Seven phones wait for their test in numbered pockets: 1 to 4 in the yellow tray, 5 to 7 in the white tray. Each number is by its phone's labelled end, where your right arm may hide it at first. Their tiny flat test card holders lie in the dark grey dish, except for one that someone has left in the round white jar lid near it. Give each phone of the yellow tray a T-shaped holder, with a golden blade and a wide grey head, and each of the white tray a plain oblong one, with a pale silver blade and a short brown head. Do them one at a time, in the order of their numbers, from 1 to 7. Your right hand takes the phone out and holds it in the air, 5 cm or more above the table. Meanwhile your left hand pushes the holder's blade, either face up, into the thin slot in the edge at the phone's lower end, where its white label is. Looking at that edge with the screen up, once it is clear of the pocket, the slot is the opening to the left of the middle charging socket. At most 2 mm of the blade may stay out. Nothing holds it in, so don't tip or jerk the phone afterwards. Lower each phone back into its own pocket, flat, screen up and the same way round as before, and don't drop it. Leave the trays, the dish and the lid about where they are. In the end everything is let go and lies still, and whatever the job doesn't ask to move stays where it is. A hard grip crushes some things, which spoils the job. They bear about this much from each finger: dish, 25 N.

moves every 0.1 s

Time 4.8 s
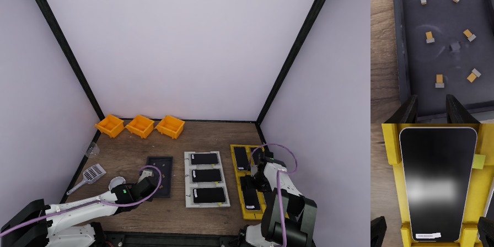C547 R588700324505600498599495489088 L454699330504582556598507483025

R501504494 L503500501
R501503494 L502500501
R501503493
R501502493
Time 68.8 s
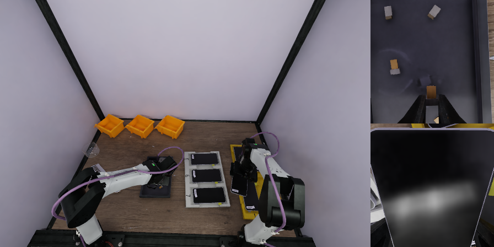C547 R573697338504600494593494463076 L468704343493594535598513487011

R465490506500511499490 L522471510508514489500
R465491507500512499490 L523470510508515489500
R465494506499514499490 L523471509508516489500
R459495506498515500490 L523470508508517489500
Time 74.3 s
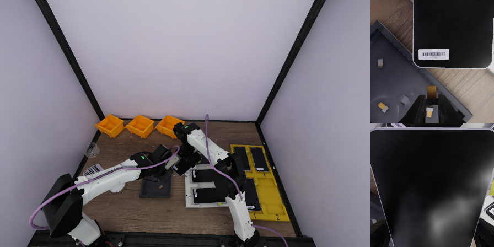C547 R506690356503600493563493423076 L482688344527592530567504426011

L499502500500500500490
L499502500501501499490
L500503500501502497490
L501503500502503496490
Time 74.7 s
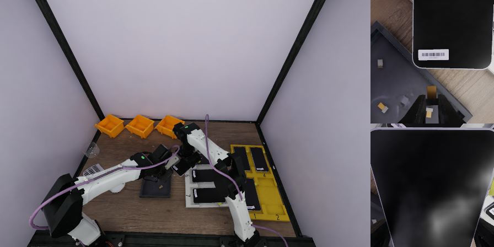C547 R506690356503600493563493423076 L482689344528591530567504426011

L501503500502504495490
L501501501503504495490
L501498503504504494490
L501497503505504493490
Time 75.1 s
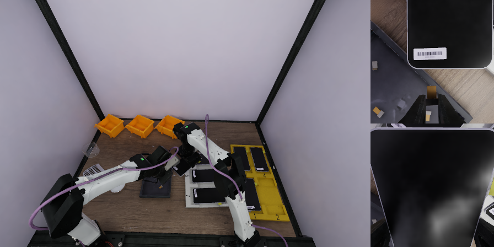C547 R506690356503600493563493423076 L482690344531591529566502425011

L501497503505504493490
L501497502504504494490
L502496503504504494490
L502496503504504495490
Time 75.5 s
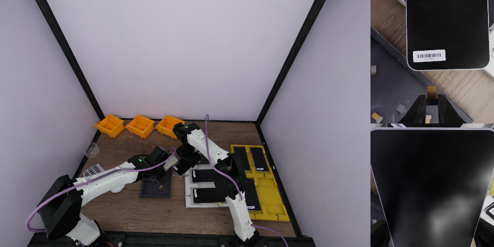C547 R506690356503600493563493423076 L482690344535589530564500423011

L501497502504503496490
L500497502504503496490
L500497501503502497490
L500497501502502497490
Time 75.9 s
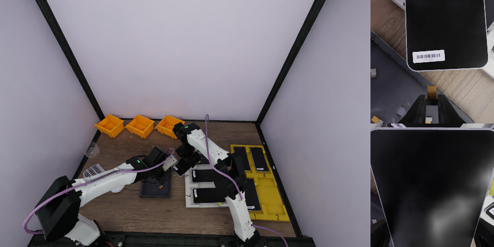C547 R506690356503600493563493423076 L482690344538587531563500422011

L501498502
hold
L499502500
L499502499
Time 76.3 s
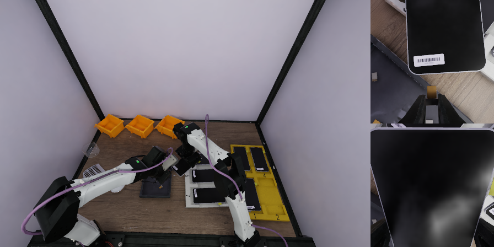C547 R506690356503600493563493423076 L483689345540586532562500421011

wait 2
L500501500
L501500501499498501490
L502500502
L502500503499497502490
L503499504499497502490
L504499505498497502490
L505499507498496502490
L506499508498495503490
L505499506498496503490
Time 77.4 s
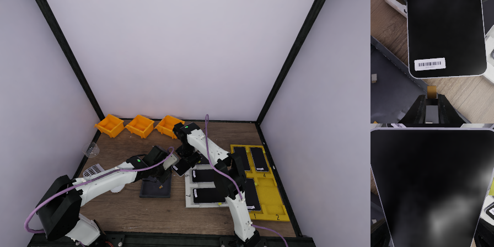C547 R506690356503600493563493423076 L484689346540586531563499422011

L503499505498496502490
L502499504498497502490
L502499503499497502490
L503499503499498502490
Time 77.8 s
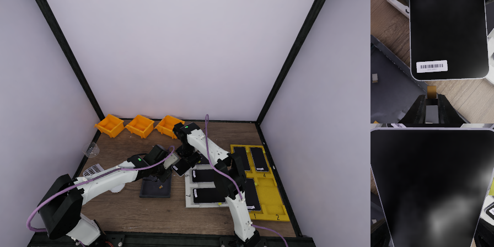C547 R506690356503600493563493423076 L484689347539587531564499423011

L502499503
hold
hold
hold
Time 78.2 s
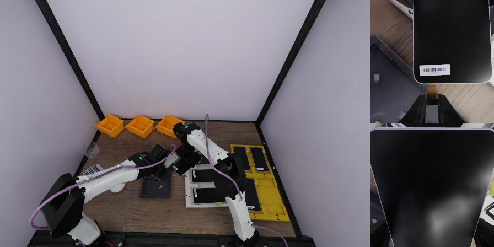C547 R506690356503600493563493423076 L484689347537588531565500424011

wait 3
R498500499
R496500498500499500490
R496500497
R495500497
R495500497
R496500498
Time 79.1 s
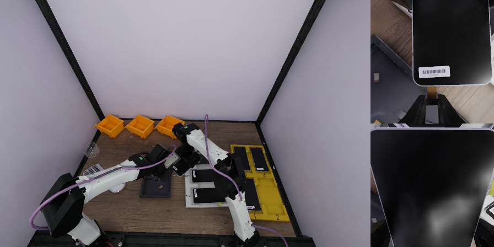C547 R505690356503600493563493423076 L484689347537588531565500424011

R497500499
R498500499
R498500499
hold
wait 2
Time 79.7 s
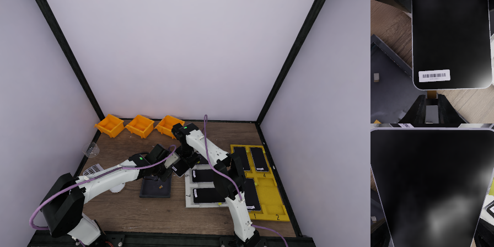C547 R505690355503600493564493423076 L484689347537588531565500424011

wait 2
L501499502
L502499503
L503499503
L503500503
L503500503
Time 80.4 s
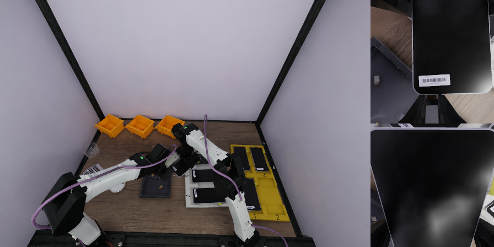C547 R505690355503600493564493423076 L485689348537588531565500424011

L503500503
L502500502
L502499501
L501499501
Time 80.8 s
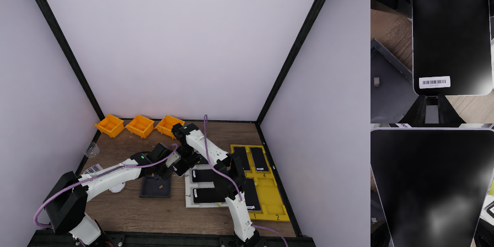C547 R505690355504600493563492423076 L485689348537588531565500424011

hold
hold
hold
L501499501500500500514
L501499501500500500512
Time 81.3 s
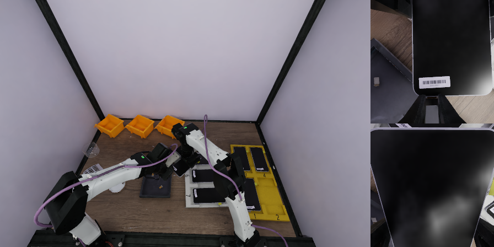C547 R505690355504600494563493423076 L485689349537588531565500424017

L501499501500500500511
hold
L498502498
L498502498
L497502497
L495502496
L493502493
L491502491
L489502489
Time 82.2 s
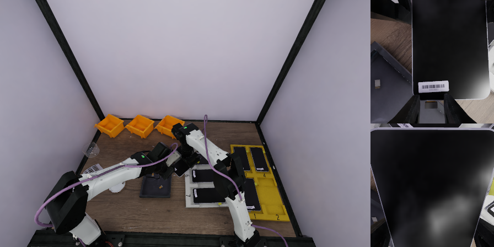C547 R505690355503600493563493423076 L486689349537587531565500424022

L489502490
L489501490
L489500490
L490501490
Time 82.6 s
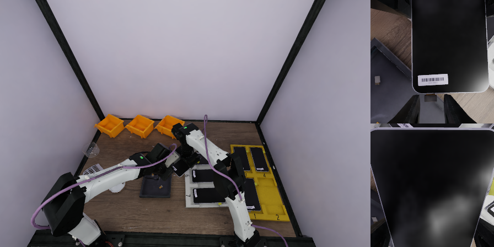C547 R505690355503600493563493423076 L484688348537587531565500424022

L490502492
L492502493
L492503493
L492503493
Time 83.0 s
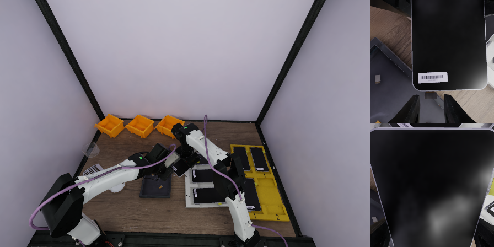C547 R505690355503600493563493423076 L484688347537587531565500424022

L492503493
L493502494
L496500497
L498500499
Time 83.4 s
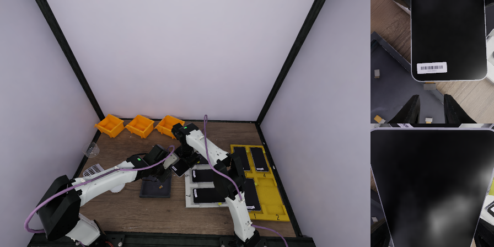C547 R505690355503600493563493423076 L483688346537587531565500424022

hold
L499502499
L499502499
L499502499
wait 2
L499501498
L498501497
L496501496
L494500495
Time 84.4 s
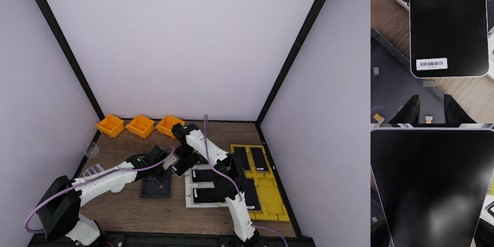C547 R505690355503600493563493423076 L482689345536588531565500424022

L496500497501499499478
L498500499501500499478
L501502502501500499488
L504502505
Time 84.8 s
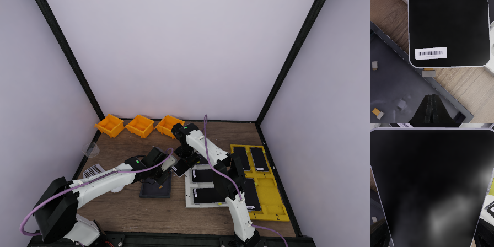C547 R505690355503600493563493423076 L481690343536588530565500424000

L506502507
L507504508
L507504509
L508505509
L507504508
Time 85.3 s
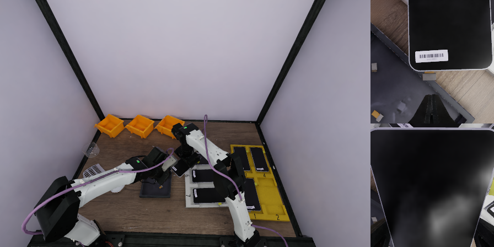C547 R505690355503600493563493423076 L481691344536588530565500424000

L507502508
L506500508
L506500508
L506500507
L506500507
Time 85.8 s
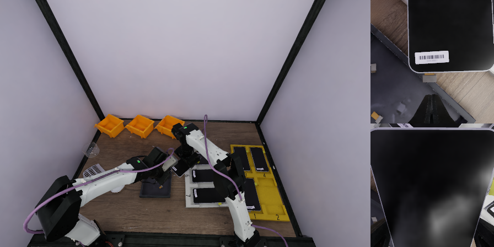C547 R505690355503600493563493423076 L481691344536588530565500424000

L506500507
L505498506
L504496504
L503494503
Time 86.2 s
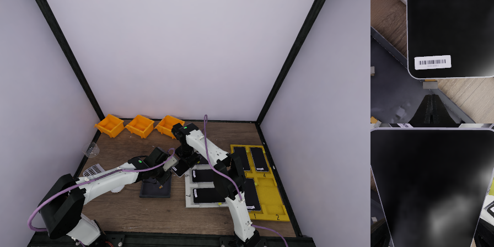C547 R505690355503600493563493423076 L482693345536588530565500424000

L502494503
L502494502
L502495502
L501497501
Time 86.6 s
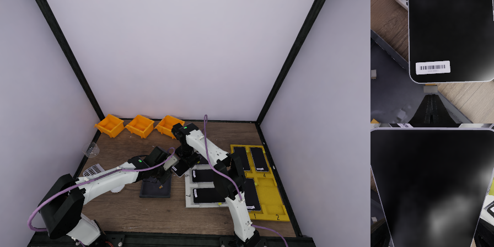C547 R505690355503600493563493423076 L483692346537588531565500424000

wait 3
R498500499500499500490
R495500497
R495500497
R494500496500498500490
R493500496
R493500496
R494500496
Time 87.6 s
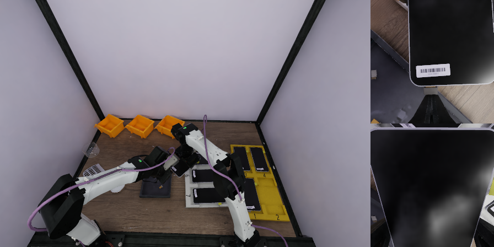C547 R504690355504600493564493423076 L483691346537588531565500424000

R495500497
R495500497
R495500497
R496500497
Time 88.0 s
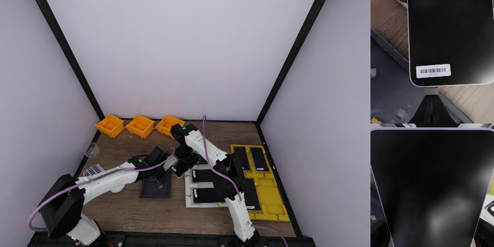C547 R504690355504600494565493424076 L482692345536588531565500424000

R496500498
R497500498 L501498501
R497500499 L501498501
R497500499 L501498501
R498500499 L501498501
R498501499 L501498502
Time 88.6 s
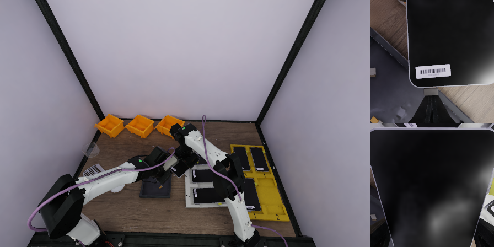C547 R504690355505600494565493424076 L482692345536588530565500424000

R498501499 L501498501
R498501499 L501498501
R498501499 L501498501
R498501499 L501498501
R498501499 L501499501
R498501499 L501499501
R498501499 L501499501
R498501499 L501499501
R499501499
hold
hold
hold
hold
L501499501500500500507
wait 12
R511502496500498500490 L497500498502495499500
R523503493500495500490 L493500495503490498500
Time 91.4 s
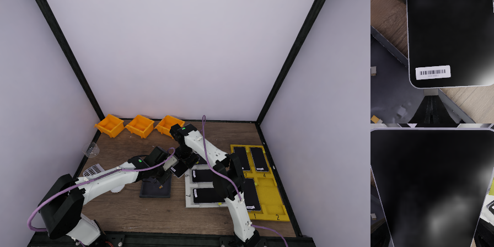C547 R503692354503600493565493424076 L482692345535589530565500424000

R538502490500493499490 L490501495504486497500
R552495490502490497490 L488499498506484497500
R557487499507490497490 L482506495503484499500
R563484510511491497490 L476520489498484503522
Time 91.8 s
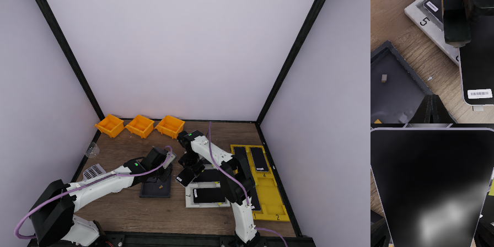C547 R512695345501599484572488431076 L483686348539581544574500433003

R564485513513491496490 L472529487495485505522
R564490510512490495490 L471530487495484505516
R550492510511491494490 L475526488495488506500
R551493510510491493490 L475525489495488505500
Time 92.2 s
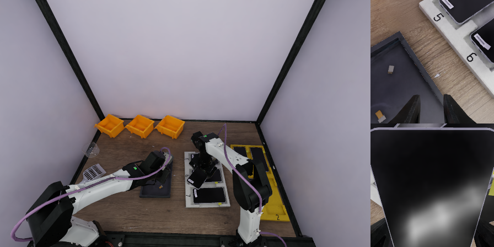C547 R525694343499599486577491436076 L479688348535580548581499442021

R553493510510491493490 L475525490496488505500
R563495506510490492490 L473527490496486505500
R555492507509493492490 L474527488495489506500
R555491507510492492490 L474526490495488506500
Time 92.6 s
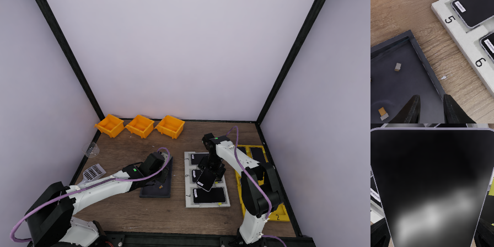C547 R536695341499599488581494442076 L477689349532579553586499450021

R555492506510490491490 L474525490496488505500
R564496501508490490490 L471528490496486505500
R556495503508493490490 L473528488495489506500
R557495503508492490490 L473526489495488506500
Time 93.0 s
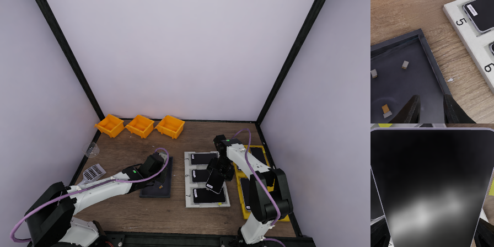C547 R547695339498599490585496447076 L474690350528578556591498458021

R557496502508490490490 L473525491496488506500
R565497499507489489490 L471527491496486506500
R557496501507493489490 L472528489495488506500
R557496500506492489490 L471529489495488506500
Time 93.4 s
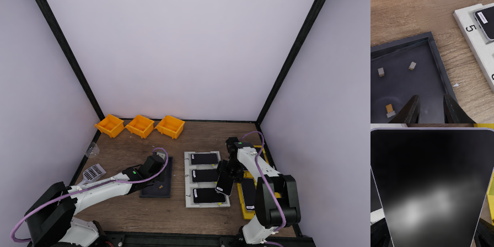C547 R558696337498600492588498453076 L472691351525576560594496466021

R557497499506490489490 L470529490495487506500
R565498496506489488490 L469530491496486507500
R558497497505492488490 L471529489495488507500
R557496496505491488490 L471530489495488507500
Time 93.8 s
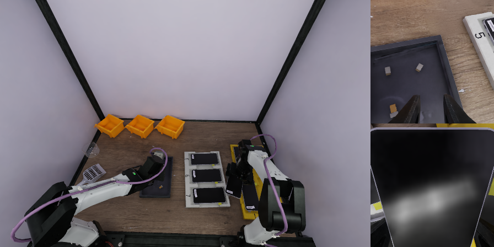C547 R569697335498600494591500459076 L470691353521574564596495474021

R557496495504489488490 L470532490495487507500
R565498492504489488490 L468534490495485507500
R558497493503492488490 L471533488494488508500
R556498492503491488490 L470535488494487508500
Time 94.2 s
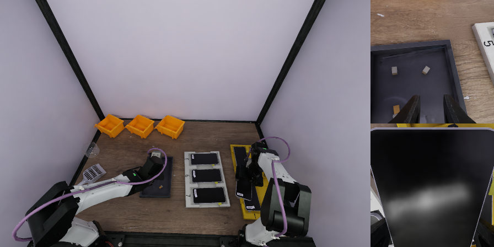C547 R581698333498600496594501466076 L468692354517572567598493483021

R556498491503489488490 L469535488494487508500
R564499488502489488490 L467536489494485508500
R557498489501492488490 L469535487493488509500
R556498489501491488490 L470535487493488509500
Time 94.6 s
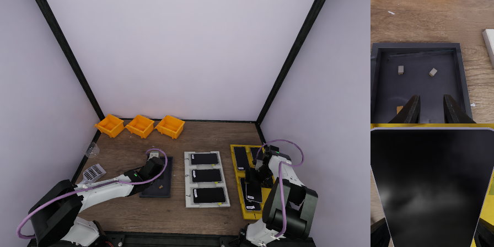C547 R591698331499600499596501471076 L466693355513572569599491491021

R555500489500489488490 L470536486493488509500
R563501487500489489490 L468538486493487509500
R567503486499490489490 L468541485492489511500
R561504488498490489490 L469541483491492512500
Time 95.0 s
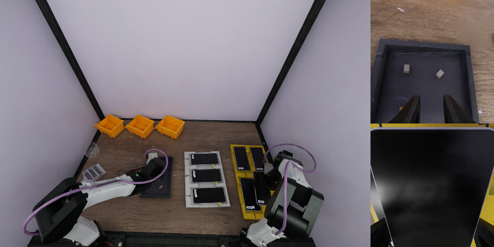C547 R603700327499600501598501480076 L464696355507572569600491499021

R554501493499490489490 L471539482490494512500
R545497497500492488490 L472536482490495512500
R538500498500495489490 L472534482491496512500
R532504498499497489490 L472533482491496512500
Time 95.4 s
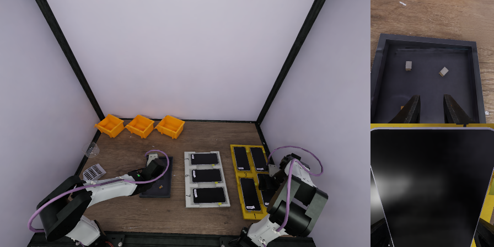C547 R609702327500600502599500488076 L463698355506573568600492501021

R529507497498499490490 L472532482491496512500
R528509495498500490490 L472532481491496512500
R526509493497501491490 L472531481491496512500
R524507491497502491490 L472530482491496511500
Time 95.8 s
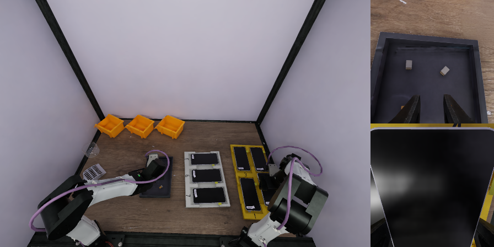C547 R611704328502600504600498491076 L463699355505573568600492501021

R522509489496502492490 L472530482492496511500
R521510488496503492490 L473530482492496511500
R521511488495503492490 L473530481492496511500
R521509489495503492490 L475527483492497511500
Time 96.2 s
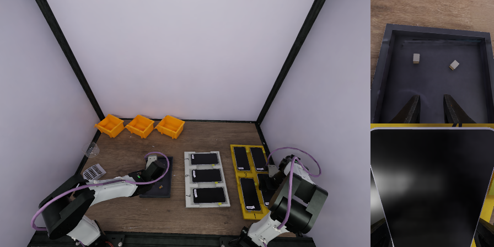C547 R611706328502600505600498491076 L461702354502574567600495502021

R521506489496503492490 L482518487494498508500
R521503489496503492490 L489508493496499505500
R520502488496503492490 L495503496498499502500
R520501488495503492490 L498501498
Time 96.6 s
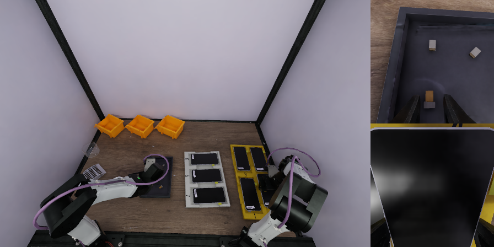C547 R612707329502600505600498491076 L456706351496578563600502504021

R520501488495503492490
R519501489495502492490
R516501490495501493490
R511501493496500494490 L502499501
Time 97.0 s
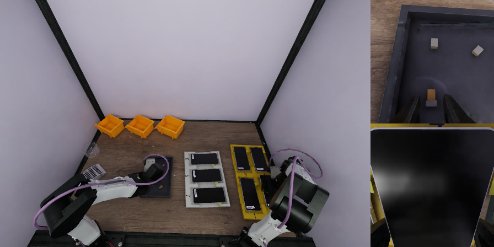C547 R615707327506600503599494489076 L456706350495578562600503505021

R507501495497500496490 L501499501
R504501497 L502499501
R501501498 L501499501
L501499501
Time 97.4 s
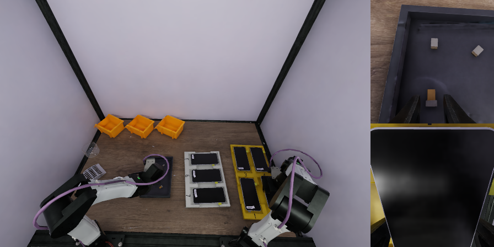C547 R616707326509600501599491489076 L456706350495578562600503505021

hold
L501499501
hold
L502499501
L502499500
L502499500
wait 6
R499501500
R499502500
R499505499499500501490
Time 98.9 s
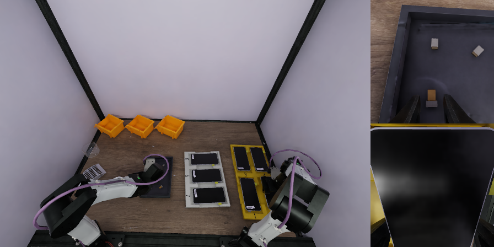C547 R616707325509600500599491489076 L456706350495578562600503505021

R499506499498500502490
R499508500498500502490
R498508499498500502490
R499506500498500502490
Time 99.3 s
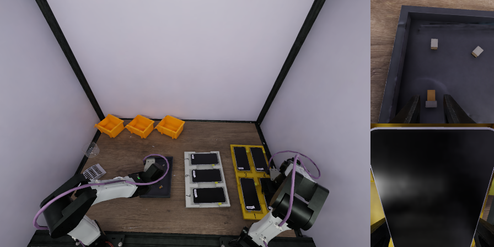C547 R616710325507600498599493489076 L456706351495578563600502505021

R499505500
R499505500498500502490
R499505500
R499504501
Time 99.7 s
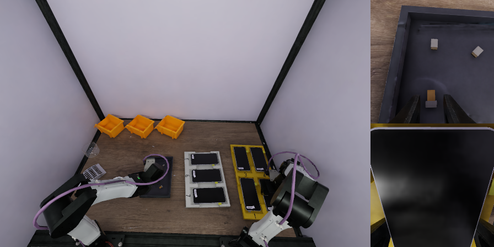C547 R615712324505600496599495489076 L456706351495578563600502505021

R500502501
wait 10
R500500501
hold
R500500501500500501514 L501501500
